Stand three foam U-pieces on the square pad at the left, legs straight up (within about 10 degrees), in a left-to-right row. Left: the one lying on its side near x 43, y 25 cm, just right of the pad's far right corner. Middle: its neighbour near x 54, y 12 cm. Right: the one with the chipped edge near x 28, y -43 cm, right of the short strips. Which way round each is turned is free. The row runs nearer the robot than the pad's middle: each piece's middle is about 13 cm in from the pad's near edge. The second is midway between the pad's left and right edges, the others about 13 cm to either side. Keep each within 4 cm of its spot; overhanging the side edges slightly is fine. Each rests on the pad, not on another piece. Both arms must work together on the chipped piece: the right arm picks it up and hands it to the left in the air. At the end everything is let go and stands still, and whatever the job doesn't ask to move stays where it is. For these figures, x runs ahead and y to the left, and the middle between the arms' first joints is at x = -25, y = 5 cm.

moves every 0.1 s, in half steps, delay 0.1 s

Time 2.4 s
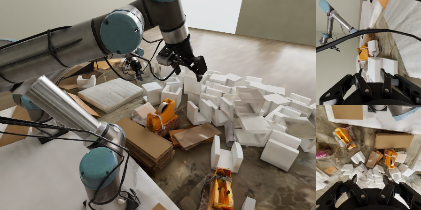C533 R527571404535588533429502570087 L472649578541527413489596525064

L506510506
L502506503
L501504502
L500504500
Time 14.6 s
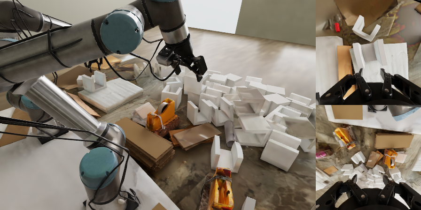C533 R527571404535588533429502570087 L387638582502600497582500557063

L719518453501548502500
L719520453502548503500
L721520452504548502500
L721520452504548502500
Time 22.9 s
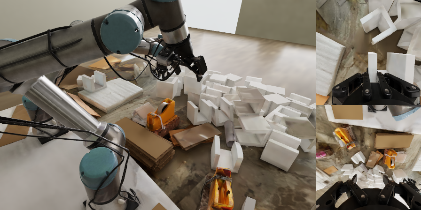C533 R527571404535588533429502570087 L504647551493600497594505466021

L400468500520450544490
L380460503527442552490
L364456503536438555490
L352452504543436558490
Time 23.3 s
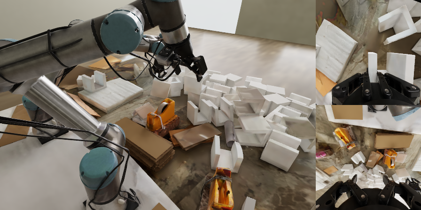C533 R527571404535588533429502570087 L489643551472596503595529492021

L346452505550438559490
L342452505556440557490
L339458505562444556490
L334462505568448554490
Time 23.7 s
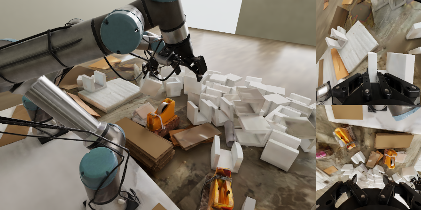C533 R527571404535588533429502570087 L473638552450586511586547520021

L332470504575456553490
L330474505580462550490
L327482505585470547490
L324490507590476544490
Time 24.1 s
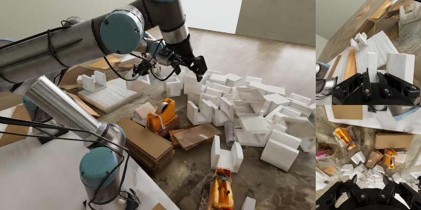C533 R527571404535588533429502570087 L450634552427564526565552554021

L321500506593486537490
L318510506596492535490
L315520508597504528490
L312528507597512525490
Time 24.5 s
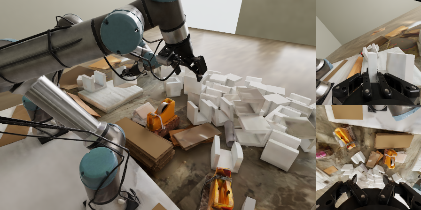C533 R527571404535588533429502570087 L431635553418541540556539574021

L313538509593520518490
L314546510590528513490
L337562513572528507490
L358574517559528504490
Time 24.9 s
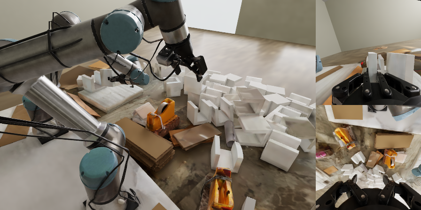C533 R527571404535588533429502570087 L408640554420515558560513579021

L390594520539522502490
L419608524523514500490
L441610522513508502490
L457604522507504500490
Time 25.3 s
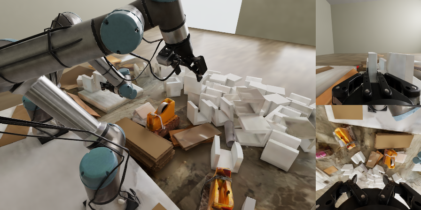C533 R527571404535588533429502570087 L396651557425505566566501575021

L470584516
L478568511
L487544506
L490528504
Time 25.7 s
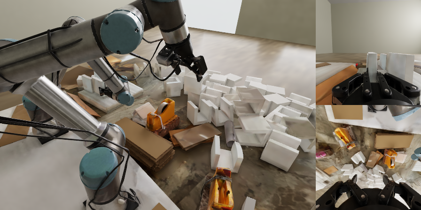C533 R527571404535588533429502570087 L393661559426504567567500574021

L494516501
L496510500
L497506499
L497504499
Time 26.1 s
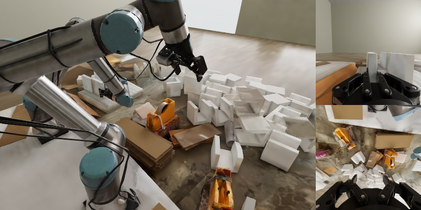C533 R527571404535588533429502570087 L392662559426504567567500574021

hold
hold
hold
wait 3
L501498502500500500540
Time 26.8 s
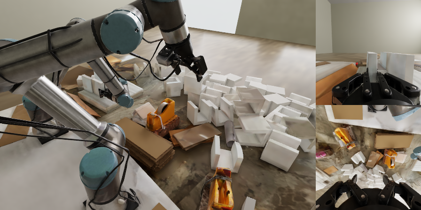C533 R527571404535588533429502570087 L392663559426504567567500574021

L502498499500500500540
L502498499500500500540
L502500499500500500540
L503500501500500500536
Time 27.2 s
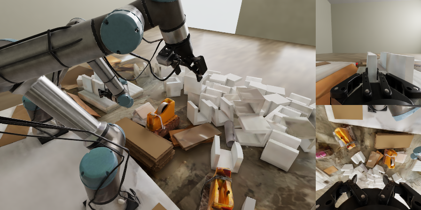C533 R527571404535588533429502570087 L392662559426503567567500574043

L503500501500500500521
L502500499500500500506
hold
hold
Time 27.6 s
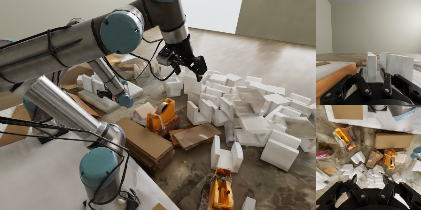C533 R527571404535588533429502570087 L392662559426504567567500574064

hold
hold
R512514497498498501475 L509486492
R524530497497496502475 L517470485
R551562492495490503475 L537440468499498498500
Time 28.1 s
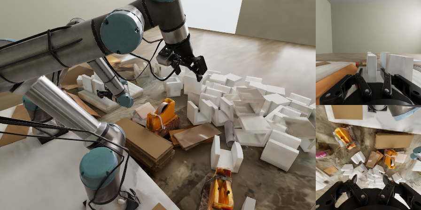C533 R527572404535588533428502570087 L393662558426503567567500574064

R574590490491484505490 L553412453
R599622486490480506489 L577388430495488484500
R618644482486476508500 L594372412492482472500
R628660480487472510500 L609370394484470454500
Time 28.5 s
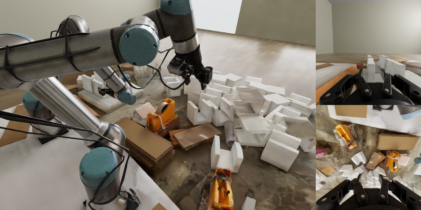C533 R537583402531590532424503565062 L400651552424506565565499576064

R636670478486470511500 L618372383477462439500
R639674478487470510500 L623378378468460428500
R641676477487470510500 L625382375461460421500
R641678477488468512500 L628386375453464416500
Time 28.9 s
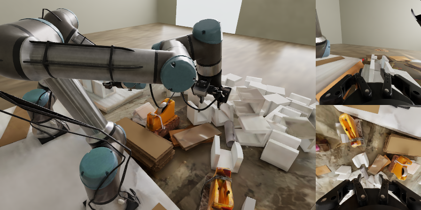C533 R556606400522593530415503553062 L416635536420536548549492587064

R641678477488468512500 L629388377450470414500
R642678479490468511500 L627390378449478412500
R644676478490468511500 L626390381446484411500
R639672478493468511500 L626390383446492411500
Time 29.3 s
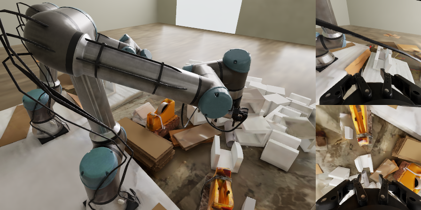C533 R570624397514595529410501543062 L429624523432567531537495593064

R635666479493470511500 L624390384446498411500
R620648481495472510500 L623390387447504410500
R606632485494476509500 L622390388447510410500
R584604488495480508500 L621392391449516409500
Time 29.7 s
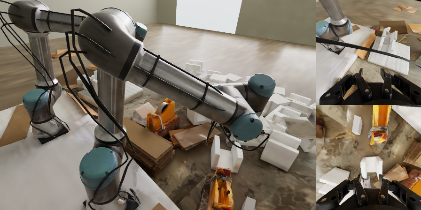C533 R586643395506596527405498531062 L444612509462592512535503594064

R566582490496484505500 L617392393451520408500
R545554493498490504500 L611398397456524412500
R527534495499494503500 L605400403461528414500
R515518498 L592412416467528424500
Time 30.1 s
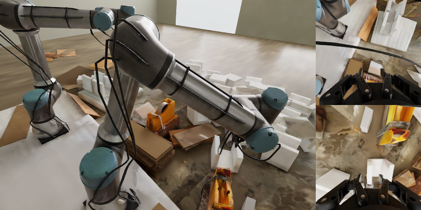C533 R593652394503597526403496526062 L458600496499600493545506589064

R508510498 L579420426473526432500
R504504500 L561436442479522447500
L547450455486518457500
L529466471489512471500
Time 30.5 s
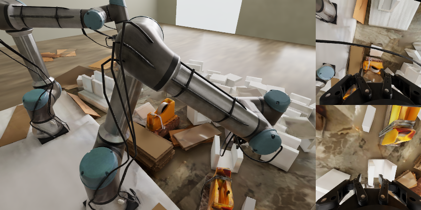C533 R594654394502597526403495525062 L468591488524595481555503583064

L517478482494506483500
L507488493496504490500
L503492498
L500496500
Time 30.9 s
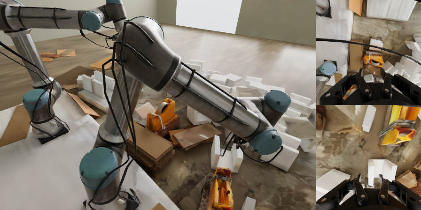C533 R594654394502597526403495525062 L470589485530593478558501582064

hold
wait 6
R498518504
R495536510501502497500
R495566519
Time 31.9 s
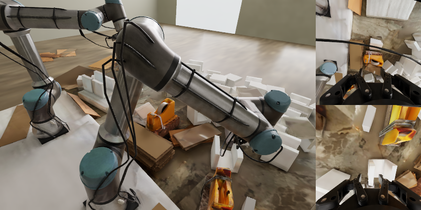C533 R594654394502596526403496525062 L470589486530593478558500582064

R495594526
R497600530
R499600529
R500582523
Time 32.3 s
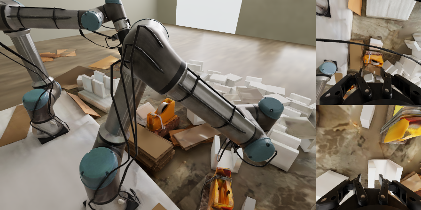C533 R594665397504596526403497526062 L470589486530593478558500582064

R500566519
R498546513
R498528508
R499518505
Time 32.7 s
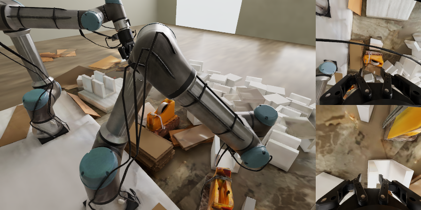C533 R594672399504596526403497526062 L470589486530593478558500582064

R499510503
R499506503
R498504501
R498504501
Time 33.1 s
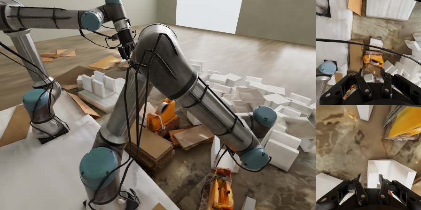C533 R594673399504596526403497526062 L470589486530593478558501582064

hold
hold
hold
hold
